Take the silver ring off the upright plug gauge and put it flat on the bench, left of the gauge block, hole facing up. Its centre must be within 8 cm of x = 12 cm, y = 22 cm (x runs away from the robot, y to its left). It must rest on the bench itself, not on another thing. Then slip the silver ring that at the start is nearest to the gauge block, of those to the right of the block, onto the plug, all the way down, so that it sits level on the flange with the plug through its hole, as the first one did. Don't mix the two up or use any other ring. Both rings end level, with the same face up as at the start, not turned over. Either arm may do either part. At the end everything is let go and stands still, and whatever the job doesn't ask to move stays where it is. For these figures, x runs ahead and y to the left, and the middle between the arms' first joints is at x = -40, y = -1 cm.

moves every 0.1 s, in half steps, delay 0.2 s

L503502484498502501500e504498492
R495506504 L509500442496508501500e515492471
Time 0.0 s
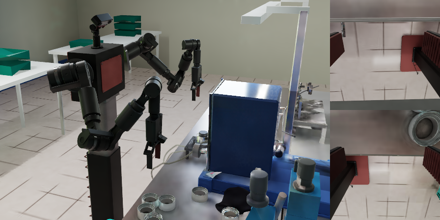C520 R488685586498600501468500405087e438653576 L550683800500600498465498406087e523656837

R495506504 L513504383492514501500e527486444
R499504503 L513504330489518500500e534476418
R499506503 L506500292489522500500e541464394
R497506503 L497496267490526497500e541450377
L491492255493524492500e537436366
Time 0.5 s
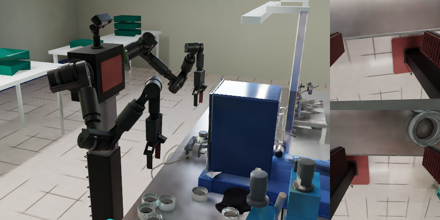C520 R488685586498600501468500405086e438653576 L552685772498600492457492410087e527652824

L486488259493520487500e527422363
L486480267493520481500e518412366
L494474288494516477500e506406375
L504468316493510475500e495406387
L514464344494506472500e487412405
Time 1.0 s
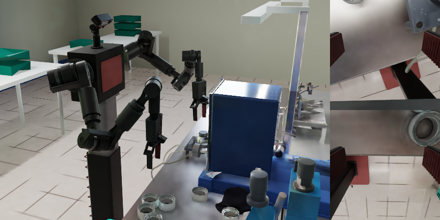C520 R488685586498600501468500405086e438653576 L550684709506599484440491421087e534636792

L521460376495504474500e483422423
L521462412494504479500e485442446
L515470448495502487500e492464471
L508482482e498482488
L506490498
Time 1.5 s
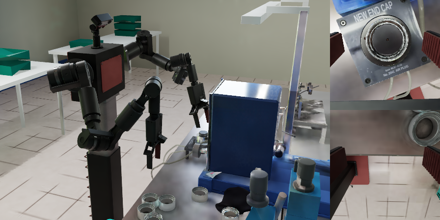C520 R488685586498600501468500405086e438653576 L552678675524595478435499424087e531618771

L503494503
L503494503
L503494503
L503492503
L503496501
hold
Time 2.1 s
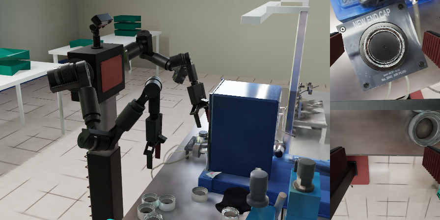C520 R488685586498600501468500405086e438653576 L553677674525594477435499424087e530616770

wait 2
L497510503
L494522506
L494528506
L494528506
L495520504
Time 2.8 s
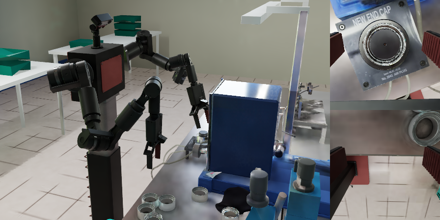C520 R488685586498600501468500405086e438653576 L552679674525594478435499424087e530618771

L499522503
L500526500
L501530502
L501530502
L500530500
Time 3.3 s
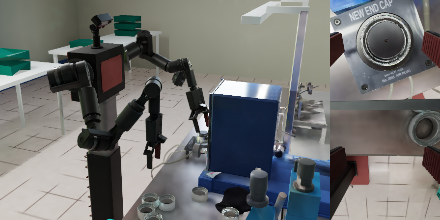C520 R488685586498600501468500405086e438653576 L552685675525594478435500424087e530621772

L500530500
L500530500
L500522500
L499514503
L500508500500500500474
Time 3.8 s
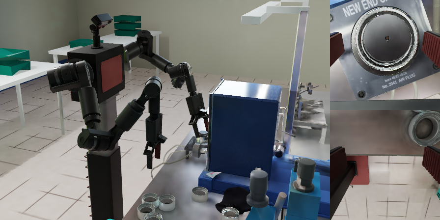C520 R488685586498600501468500405086e438653576 L552692675525594477435499424087e529625773

L500504500500500500474
L500500500500500500482
L501500502500500500495
L501500502500500500495
L500502500502500499495
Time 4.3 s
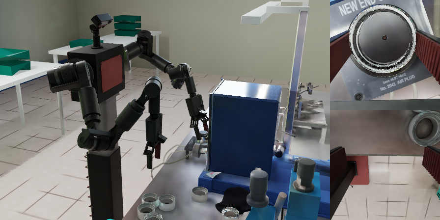C520 R488685586498600501468500405086e438653576 L552693674525594477435499424068e529625774

L503500501502500499460
L505496502
L503486503
L503478501
L503464501
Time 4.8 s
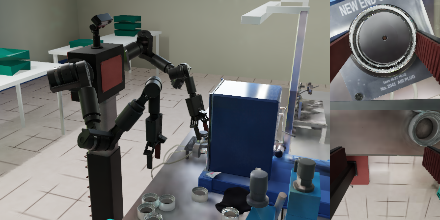C520 R488685586498600501468500405086e438653576 L551693675525594477435499424068e529625773

L501454502
L501448502
L503446501
L503442501
L503438501
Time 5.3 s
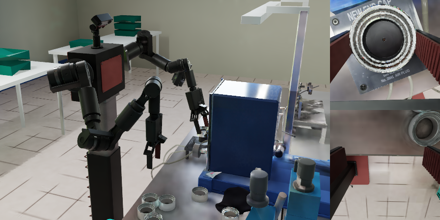C520 R488685586498600501468500405086e438653576 L551683675525594478435500424068e530620772

L495438527
L490442555
L485442576
L483438589
L489462553
